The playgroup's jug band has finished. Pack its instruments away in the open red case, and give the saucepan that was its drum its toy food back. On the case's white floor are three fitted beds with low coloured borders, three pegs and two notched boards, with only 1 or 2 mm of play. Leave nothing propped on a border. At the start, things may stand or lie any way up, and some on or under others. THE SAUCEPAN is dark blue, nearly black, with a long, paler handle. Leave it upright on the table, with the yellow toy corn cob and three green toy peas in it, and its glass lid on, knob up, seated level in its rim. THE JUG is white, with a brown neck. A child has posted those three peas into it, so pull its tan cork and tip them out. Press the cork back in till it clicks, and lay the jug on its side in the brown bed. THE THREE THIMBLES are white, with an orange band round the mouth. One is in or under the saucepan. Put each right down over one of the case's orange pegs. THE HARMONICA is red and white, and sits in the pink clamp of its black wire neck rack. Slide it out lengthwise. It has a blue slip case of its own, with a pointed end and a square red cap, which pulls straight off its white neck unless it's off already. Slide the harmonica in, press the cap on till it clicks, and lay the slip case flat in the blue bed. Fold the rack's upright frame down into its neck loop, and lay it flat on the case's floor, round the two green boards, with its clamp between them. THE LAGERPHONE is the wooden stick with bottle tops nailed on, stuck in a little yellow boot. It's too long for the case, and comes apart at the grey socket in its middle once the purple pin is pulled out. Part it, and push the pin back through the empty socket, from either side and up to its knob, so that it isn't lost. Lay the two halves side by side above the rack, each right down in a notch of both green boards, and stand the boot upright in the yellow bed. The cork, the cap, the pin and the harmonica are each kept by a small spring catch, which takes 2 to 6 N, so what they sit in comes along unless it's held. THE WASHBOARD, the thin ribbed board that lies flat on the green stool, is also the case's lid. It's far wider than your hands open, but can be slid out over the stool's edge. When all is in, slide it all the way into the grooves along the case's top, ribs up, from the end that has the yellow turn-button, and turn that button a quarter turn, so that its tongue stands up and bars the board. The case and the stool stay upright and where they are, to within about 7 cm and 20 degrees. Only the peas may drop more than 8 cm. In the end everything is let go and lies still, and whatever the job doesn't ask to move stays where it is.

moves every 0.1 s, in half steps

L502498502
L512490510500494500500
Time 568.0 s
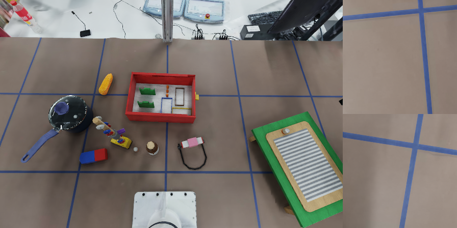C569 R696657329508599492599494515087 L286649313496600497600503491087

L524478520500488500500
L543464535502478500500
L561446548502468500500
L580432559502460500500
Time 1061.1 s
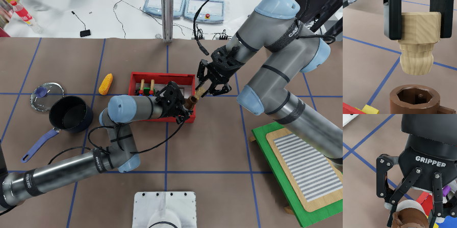C569 R530632325461590482438489578030 L521656321569565532542500409054

L506500501
hold
L496498501
L494498501
L494498501
L494498501
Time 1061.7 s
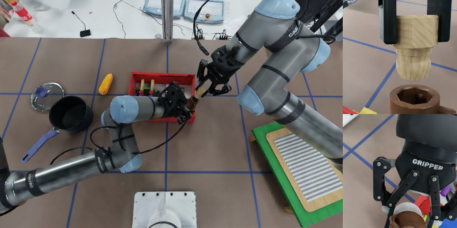C569 R530632325461590482438489578030 L523656321569565532542500409054

L494500501
L496500501
hold
hold
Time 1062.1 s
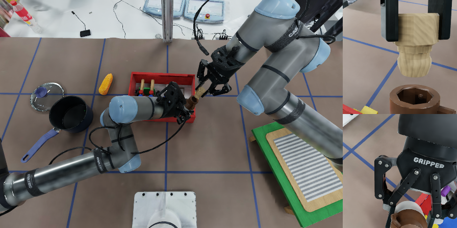C569 R530632325461590482438489578030 L522656321569565532542500409054

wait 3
R500508498
R500514498498502502490
R496520499
R495524497
R493524495
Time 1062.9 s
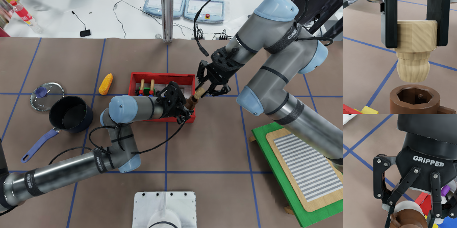C569 R530633325460590482439488578030 L522656321569565532542500409054

R493520493
R493518495
R493516495
R495516495
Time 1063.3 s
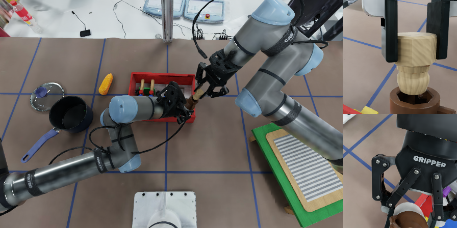C569 R529635325460590482439489578030 L522656321569565532542500409054

R495516495
R495516495
R495516495
R495514495
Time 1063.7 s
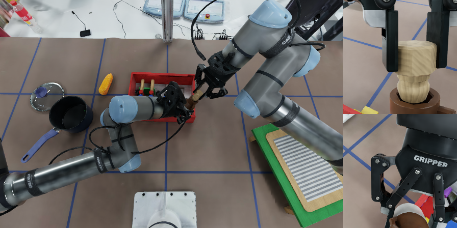C569 R528637325460590482439489578030 L522656321569565532542500409054

R495514495
R495514497
R495514497
R495512497
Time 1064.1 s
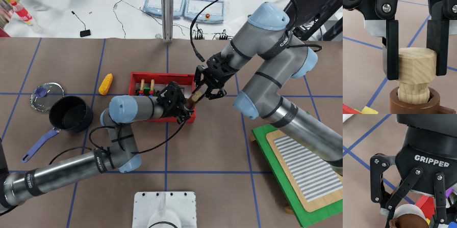C569 R528638324460590482439489578030 L522656321569565532542500409054

R495512497
R495512497
R495512497
R495512497
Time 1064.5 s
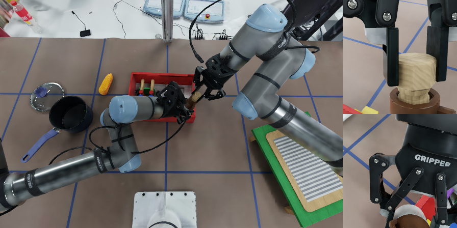C569 R527639324460590482439489579030 L522656321569565532542500409054

R497508496
R497508496
R497508496
R495510497
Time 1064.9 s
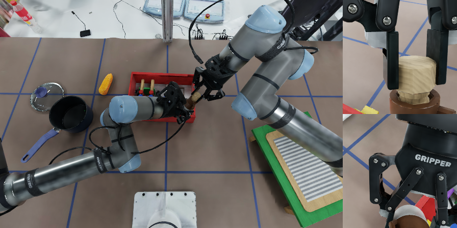C569 R527639324460590482439489579030 L522656321569565532542500409054

R497510496
R497510496
R497510496
R497510496
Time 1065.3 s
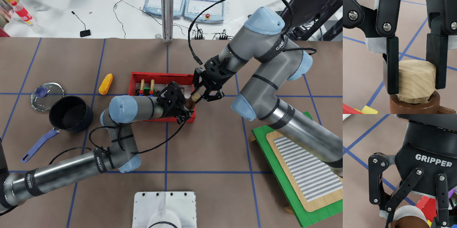C569 R527640324460590482439489578030 L522656321569565532542500409054

R497508496
R497506496
R498506498
R498506498
R500506498
R500506498
R500504498 L502496500
R500504498 L502496500
R500504498 L502496500
R500504498 L502496500
R500504498 L502496500
R500504498 L502496500
R500504498 L502496500
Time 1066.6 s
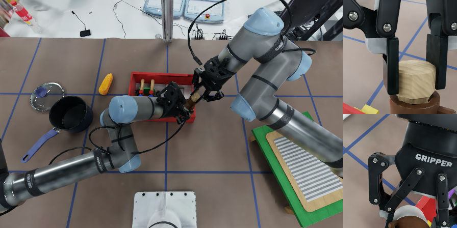C569 R526640324460590482439489578030 L522657321569565532542500409054

R500504498500500500514 L502496500
R500504498500500500513 L502496500
R500504498500500500513 L502496500
R500504498500500500513 L502496500
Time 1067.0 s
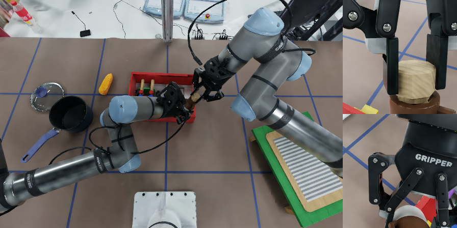C569 R526640324460590482439488578037 L522656321569565532542500409054

R504492499500500500513 L502496500
R508482501
R515470503
R517464505
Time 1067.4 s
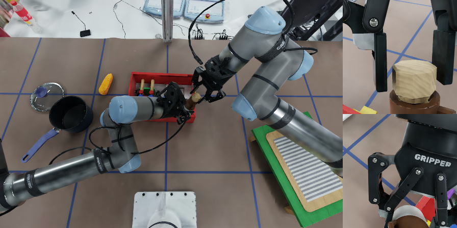C569 R527639324460590482439489579043 L522656321569565532542500409054

R520460509
R520458509
R520456509
R518458509
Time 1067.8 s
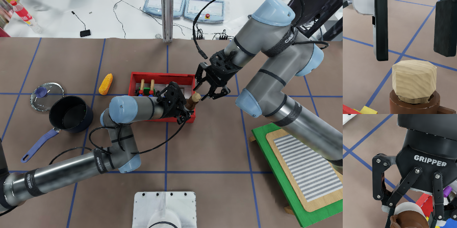C569 R529635325460590482439489579043 L522656321569565532542500409054

R514468508
R507476505
R505486503
R502490502
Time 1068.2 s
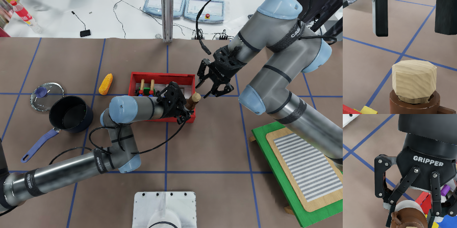C569 R531632325460590482439489579043 L522656321569565532542500409054

R500494502
R500494500
R498496500
hold
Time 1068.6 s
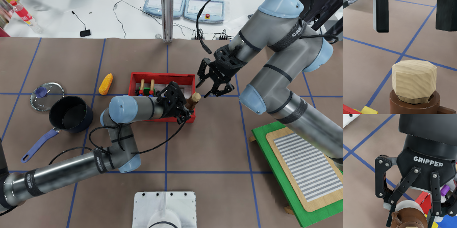C569 R531631325460590482439489579043 L522656321569565532542500409054

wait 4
R498508498
R493514497
R491520495
R489526494
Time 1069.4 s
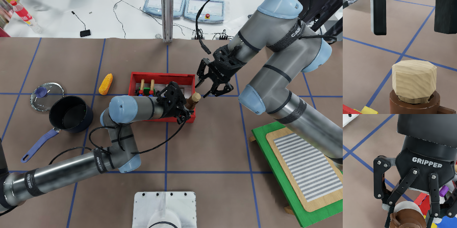C569 R530631325460590482439488578043 L522656321569565532542500409054

R489526494
R489526494
R491524495
R491522495
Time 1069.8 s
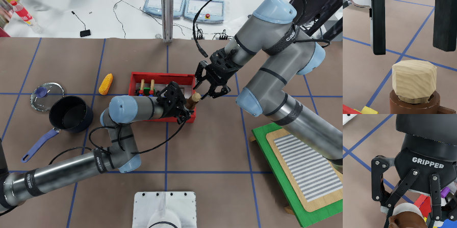C569 R529634325460590482439488578043 L522656321569565532542500409054

R493522495
R493520495
R495518495
R495516495
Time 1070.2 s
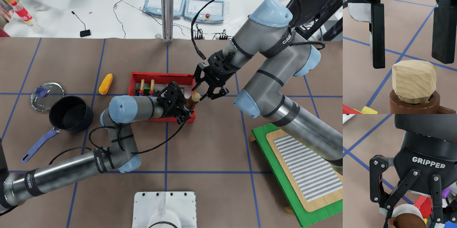C569 R528636325459590482439488578043 L522656321569565532542500409054

R495516495
R497516496
R497514496
R497514496
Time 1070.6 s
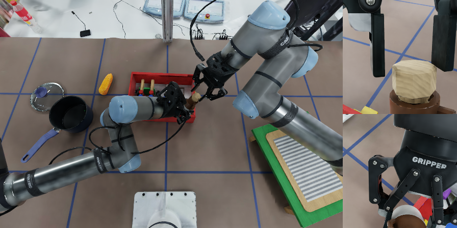C569 R527637324459590482439488578043 L522656321569565532542500409054

R497514496
R497514496
R497514496
R497514496
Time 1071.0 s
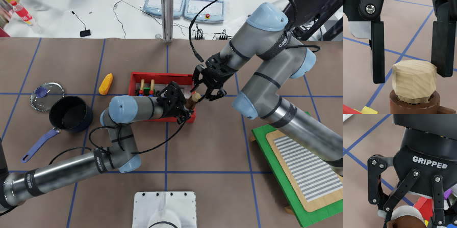C569 R527638324459590482439488578043 L522656321569565532542500409054

R497512496
R499512496
R499512496
R499512496
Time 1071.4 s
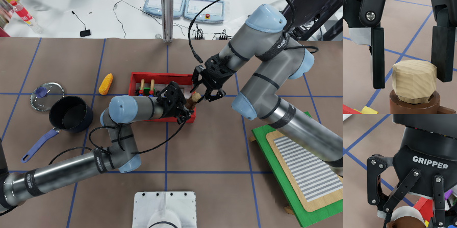C569 R526639324459590482439488578043 L522656321569565532542500409054

R499512496
R499510496
R500508498
R502506498
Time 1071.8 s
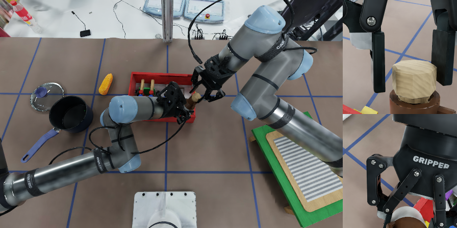C569 R526639324460590482439488578043 L522656321569565532542500409054

R502506498
R502506498
R502504498
hold
hold
